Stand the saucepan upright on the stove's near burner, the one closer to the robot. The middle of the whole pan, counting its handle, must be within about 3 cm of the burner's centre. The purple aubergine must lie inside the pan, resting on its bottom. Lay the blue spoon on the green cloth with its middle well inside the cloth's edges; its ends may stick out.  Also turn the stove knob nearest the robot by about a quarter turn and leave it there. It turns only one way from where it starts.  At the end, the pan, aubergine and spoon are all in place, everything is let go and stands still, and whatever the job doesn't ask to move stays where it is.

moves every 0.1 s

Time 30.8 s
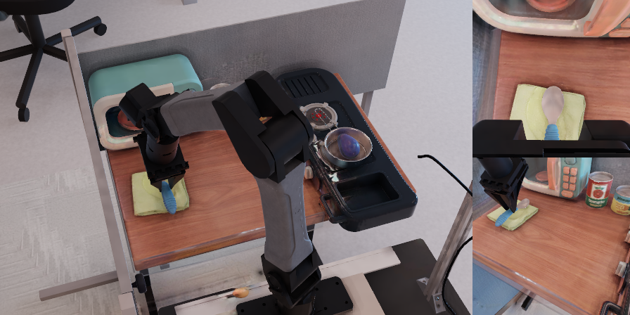C548 R467748452483591537593502537017

R500502506503502499490
R501503505503502498490
R501503504502502498490
R502503503502502498490
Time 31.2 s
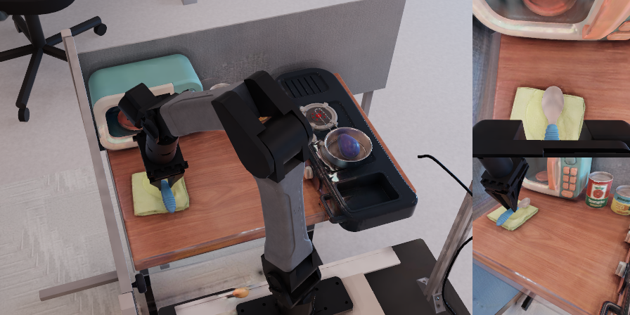C548 R467748453484591539593501536017

R501502502
hold
hold
hold
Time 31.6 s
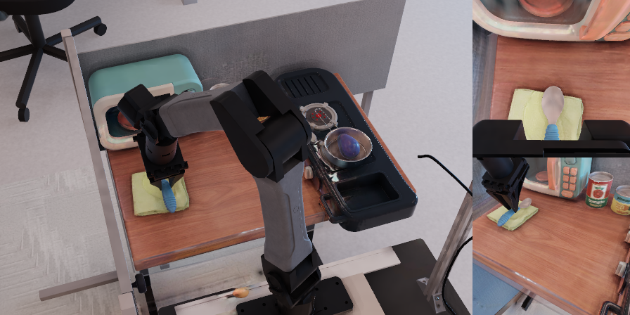C548 R467749453485590540594500535017

hold
hold
R500500499500499500525
R500500499500499500525
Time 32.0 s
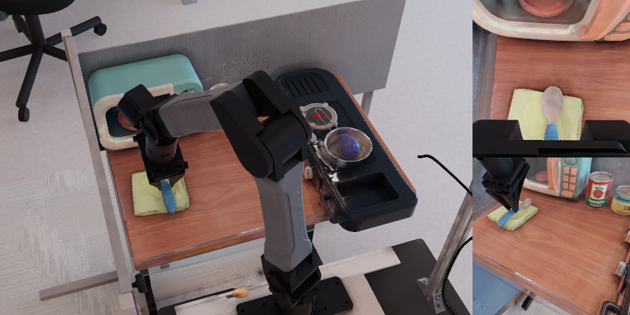C548 R467749453485590540594500535031

R500500499500499500521
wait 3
R505495496498500498500
R510489492496501496500
R516474491496507492500
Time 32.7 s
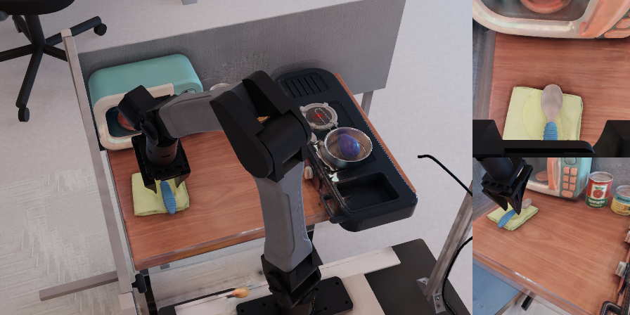C548 R468749452487592538594498535041

R521459490497512489500
R527447500503523485500
R535443505508532481500
R553460508509537478500
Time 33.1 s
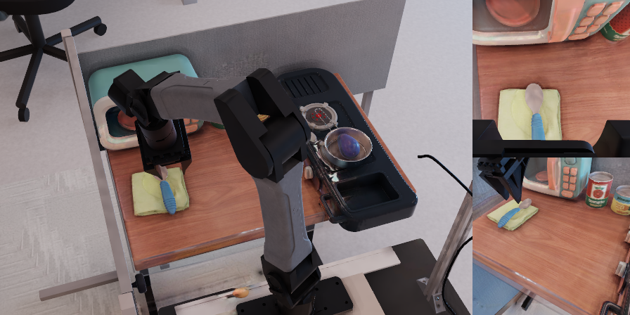C548 R473737453506590542598486516041

R567479509509539477500
R581497505506540474500
R587503506504541473500
R588505505504541472500
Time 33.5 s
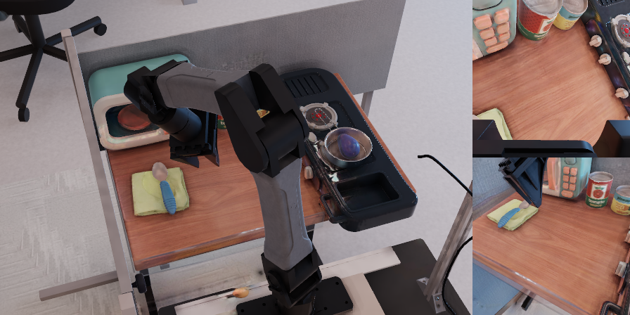C548 R493736457542582539591465477041

R586504504504540473500
R582503503505538473500
R578501504505537474500
R568501507505533477494
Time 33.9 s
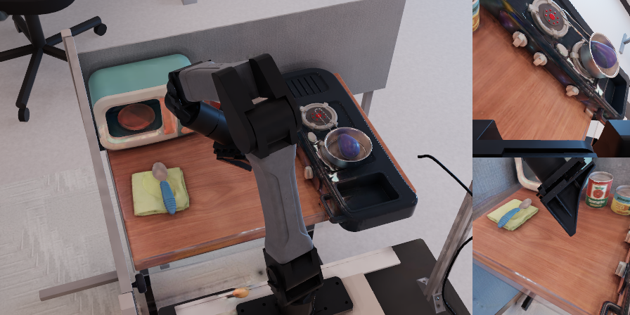C548 R517741458573566517563445445039

R559501511505530479494
R546501512505524483500
R537501512504520486500
R525500509502514491500
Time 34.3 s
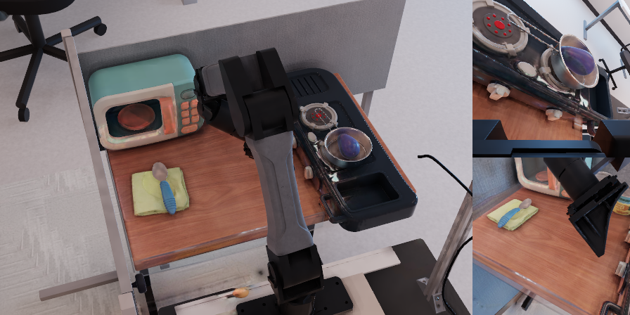C548 R531746462585553499538438431036

R517499508501510494500
R510495505500506496500
R506493503500503497500
R505491502
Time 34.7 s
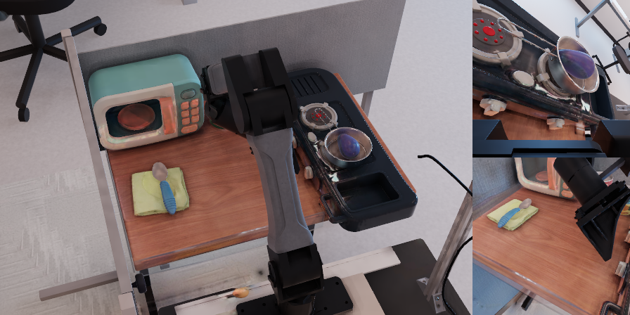C548 R533747463586551495532438428036

R504491501
R504492501
R504492501
R504493502
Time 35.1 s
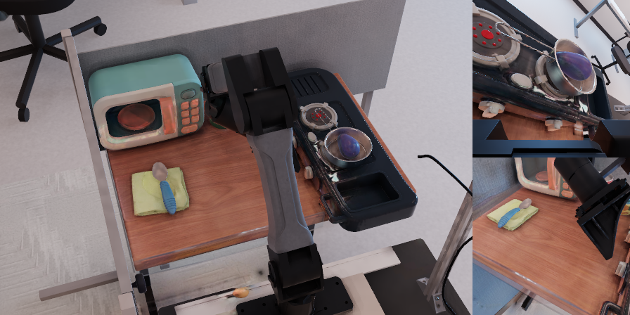C548 R533746463586550494531438428036

R503496501
R502498500
hold
hold
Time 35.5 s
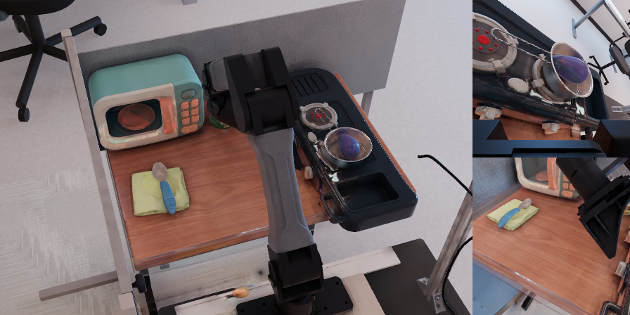C548 R534745463587549493530437428036

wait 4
R504504499499500500500
R508507497497500499500
R512510496496500499500
R514512495495500499500
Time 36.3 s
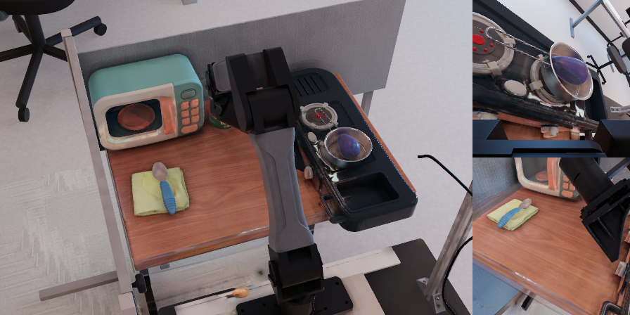C548 R536746463587548491528436429036

R513511495496500499500
R512509496
R507507498
R504506499
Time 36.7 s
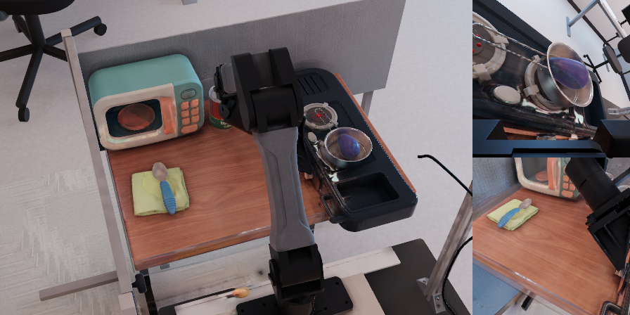C548 R540747462588547489527434430036

R501505500
R501505499
R500505499
R500505499
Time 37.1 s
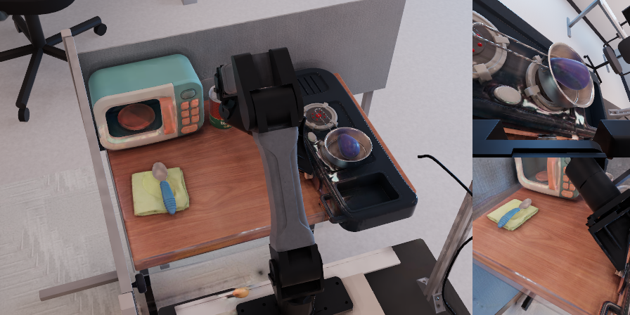C548 R540747462588547489527433431036

R500504499
R500503500
hold
hold
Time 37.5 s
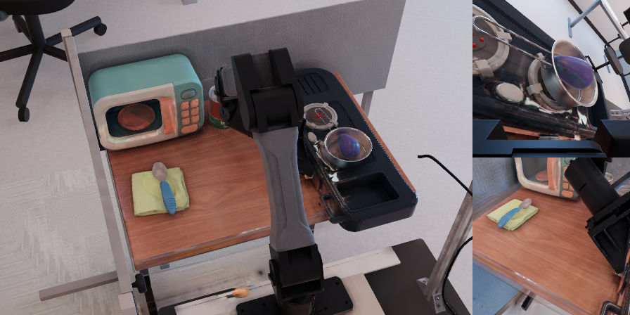C548 R540748462588547490528433431036

hold
hold
hold
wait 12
R500499499500501500479
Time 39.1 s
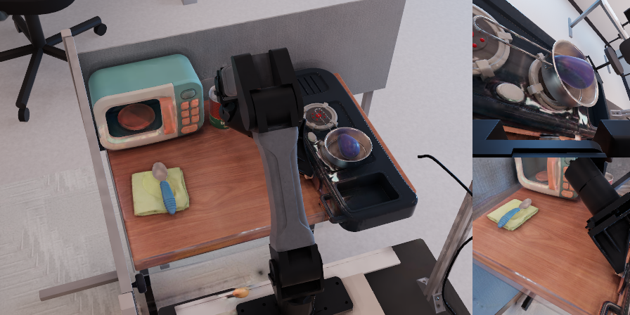C548 R540749462588547490528433431030

R500498499500501500479
R500498499500501500490
R500497499499501500492
R499501504506501503492
R497504509512500505492
